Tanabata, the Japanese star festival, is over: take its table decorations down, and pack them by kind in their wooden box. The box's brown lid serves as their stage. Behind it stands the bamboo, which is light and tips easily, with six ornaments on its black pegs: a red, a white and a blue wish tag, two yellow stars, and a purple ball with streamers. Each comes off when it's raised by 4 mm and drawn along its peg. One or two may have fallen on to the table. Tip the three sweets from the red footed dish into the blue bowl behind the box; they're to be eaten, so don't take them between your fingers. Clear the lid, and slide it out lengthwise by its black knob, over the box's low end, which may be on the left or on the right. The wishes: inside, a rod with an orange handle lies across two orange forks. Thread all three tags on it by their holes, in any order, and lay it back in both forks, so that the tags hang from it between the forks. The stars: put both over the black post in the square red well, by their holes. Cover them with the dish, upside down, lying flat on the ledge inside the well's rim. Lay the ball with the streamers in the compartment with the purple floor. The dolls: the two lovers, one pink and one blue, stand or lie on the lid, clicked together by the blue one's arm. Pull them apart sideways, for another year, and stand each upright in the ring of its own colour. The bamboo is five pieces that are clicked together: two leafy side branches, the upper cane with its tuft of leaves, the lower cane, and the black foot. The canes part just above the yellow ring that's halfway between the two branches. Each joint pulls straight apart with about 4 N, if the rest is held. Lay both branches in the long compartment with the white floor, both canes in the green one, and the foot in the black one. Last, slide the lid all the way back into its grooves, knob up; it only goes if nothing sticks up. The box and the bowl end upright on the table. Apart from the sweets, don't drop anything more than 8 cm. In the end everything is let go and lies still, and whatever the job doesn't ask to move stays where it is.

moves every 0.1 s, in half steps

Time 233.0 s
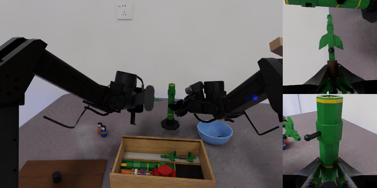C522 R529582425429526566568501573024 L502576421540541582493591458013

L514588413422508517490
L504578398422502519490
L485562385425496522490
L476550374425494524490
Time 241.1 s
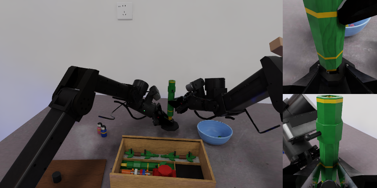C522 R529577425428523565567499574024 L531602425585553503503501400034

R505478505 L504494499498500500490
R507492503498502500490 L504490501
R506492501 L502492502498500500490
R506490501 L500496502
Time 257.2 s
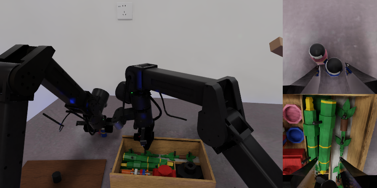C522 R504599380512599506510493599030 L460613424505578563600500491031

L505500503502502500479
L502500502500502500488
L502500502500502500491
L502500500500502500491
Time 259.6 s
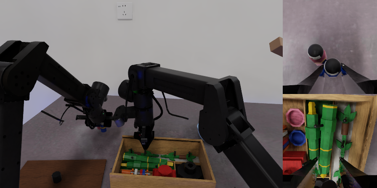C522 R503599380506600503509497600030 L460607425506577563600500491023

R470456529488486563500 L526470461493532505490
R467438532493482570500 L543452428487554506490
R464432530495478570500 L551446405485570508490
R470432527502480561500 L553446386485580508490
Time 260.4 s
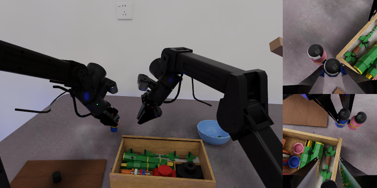C522 R497581391443582494491502600030 L477588395544583533559501419023

R494484501502496510500 L556498442501582492490
R496490501501498506500 L550498456502572488490
R498494500 L544498458504562485490
R498494500 L533496468502548488490
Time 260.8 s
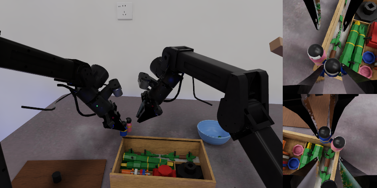C522 R497580391441581494490500600030 L485587388559580514522501403023

R498494500 L524496474502536488490
R498496500 L513498482501520492490
L508500487497510494490
L505502491495506497490
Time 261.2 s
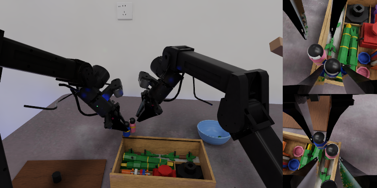C522 R497579391440580494490500600030 L487586387562578509512502401023

L505502491495504497490
L505500491495504497490
L505500491495504497490
L503500493
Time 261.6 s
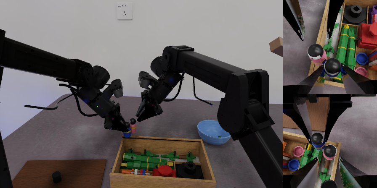C522 R497579391440580494490500600030 L488586386563577507511501401023

L501500496
hold
hold
hold
R488516498
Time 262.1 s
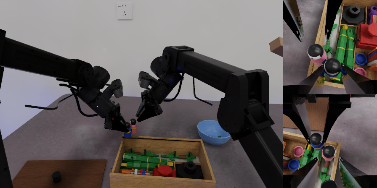C522 R497579391440580494490500600030 L488586385564577506510500401023

R475530498498498500500
R473528498
R478520500
R488512500500500502483
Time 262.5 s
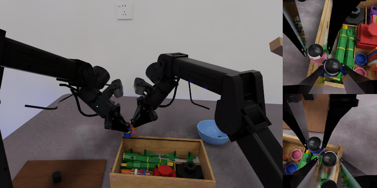C522 R493585390440579492489501599027 L488586385564577506510500401023

R494506501502500502483
R496500501502500500490
R498498502502502498490
R500498500502500498490
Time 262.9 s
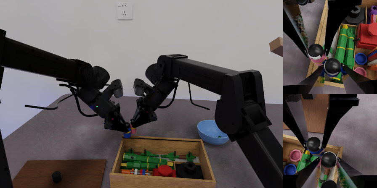C522 R492585390439579492489501599023 L488586385564577506510500401023

hold
R498500500502502498490 L495500495
L492502489
R500500500504502497490 L490500485498500500490
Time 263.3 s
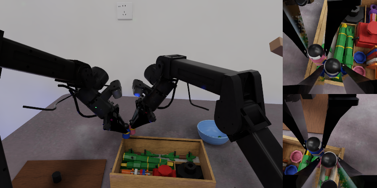C522 R492586390440579492489502599023 L487587384563577507510500401023

R503498504506504497490 L490500485496500501490
R505498507507506495490 L489500482
R508502509507506493490 L486504478494500503490
R508502509507506493490 L486504478492500503490
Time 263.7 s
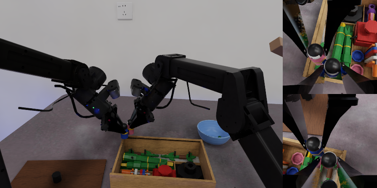C522 R490585388440580493489501599023 L485586383564577507511501401023

R510504511507506493490 L486506476490500504490
R512504514509506492490 L483506472490500504490
R515504516509506492490 L483508470490500504490
R515506520509508492490 L481508469490500504490
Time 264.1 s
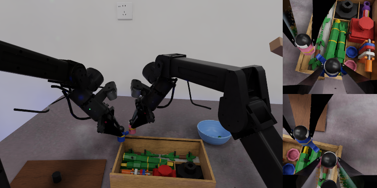C522 R493586391444583499493496600023 L483586379563578504511497401023

R500500500 L484504476
R488494486495494505490 L483502482500500502490
R490492487491492509490 L483500484504500499490
R494500491489492510490 L486500488506500499490
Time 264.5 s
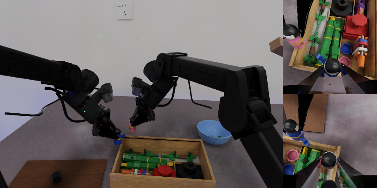C522 R492584391441581497491497600023 L480586376563577505510498401023

R501508496489492506490 L488500490508500499490
R500506498492494503490 L491500495
R499506494494496503490 L496500499
R499506494
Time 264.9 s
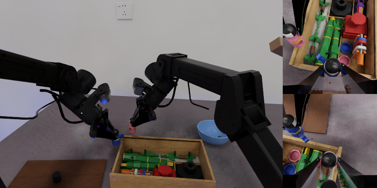C522 R492585391440580493489501599023 L479586375564577507510501400023

R499504496 L498504498
L498504498
hold
hold
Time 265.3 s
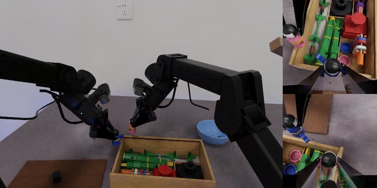C522 R492585390440579492489501599023 L479586375564577507510501400023

hold
L490508500499510506490
L480512501502522512490
L467518499503540516490
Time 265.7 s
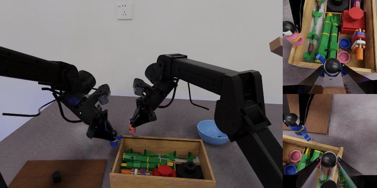C522 R492585390439579492489501599023 L477587375561579502501501400023

L461520496501554518490
R497510482502488498490 L456518489498564514490
R492518465501474496490 L453514483497570509490
R488524435503456495490 L454506477494568501490
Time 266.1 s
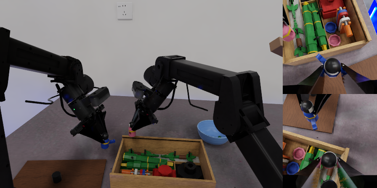C522 R492587386442580486478501598023 L470590376552583480464500407023

R485528417503442495490 L458500476491564495490
R487526409504436497490 L464494477491554491490
R492522410502436500490 L468494479490546489490
R497536430500450502490 L477492481490536489490
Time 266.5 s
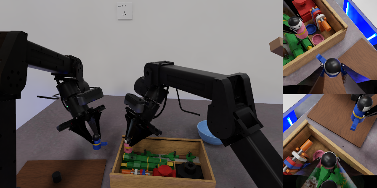C522 R489592371451581467444500583023 L464589374548579462436501423023

R500546447498462502490 L481492483491526491490
R500554476500480502490 L490494485491516495490
R497556494502492502490 L494498487494508499490
R498550500 L494500489494502501490
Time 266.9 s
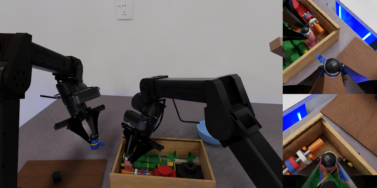C522 R490603366455580460434500575023 L463588373547577456430502429023

R498538500 L494500491494500503490
R498520500 L494498491
R498506500 L496498490
L497498492
